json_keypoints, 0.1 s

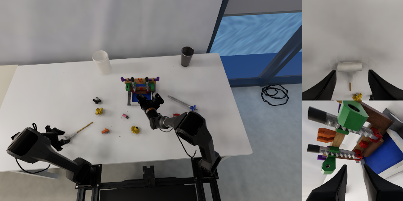R 391 9 106, 87 34 -34, -16 -46 -87, 27. L 201 459 30, 29 -37 -88, 81 58 2, 57. Camera -124 -39 979, 49 0 -87, -5 -100 -3
{"right": {"points": [285.8, -31.8, 146.8, 394.5, 20.3, 126.3, 387.0, -1.5, 85.2]}, "left": {"points": [166.2, 503.6, 135.5, 232.0, 481.3, 30.4, 169.6, 436.9, 28.7]}}

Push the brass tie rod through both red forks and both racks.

{"right": {"points": [285.9, -31.8, 146.9, 394.6, 20.3, 126.3, 387.0, -1.4, 85.3]}, "left": {"points": [165.2, 501.7, 127.0, 229.8, 478.8, 21.1, 166.9, 433.5, 20.9]}}
